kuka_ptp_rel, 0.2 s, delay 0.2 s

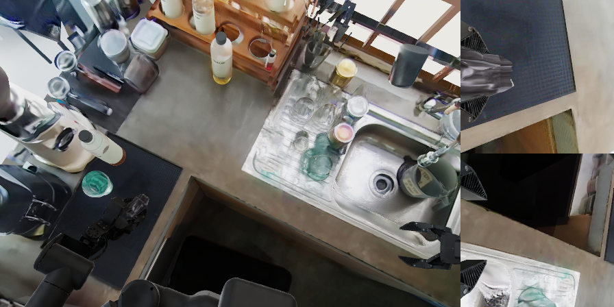R joints -46 -85 47 -86 -42 -13 96, 369 -367 191, -17 68 -71, 97 23 -1, 74. L joints 98 30 64 -149 53 29 -15, 173 408 42, 56 -15 -82, -27 -96 0, 48. Camera 217 104 1253, 19 7 -98, 37 -93 0

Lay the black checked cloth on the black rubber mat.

R: GRIP(75.7)
L: PTP_REL {A1 0.01, A2 0.05, A3 -0.04, A4 0.00, A5 0.14, A6 0.00, A7 0.22}
L: GRIP(87.3)
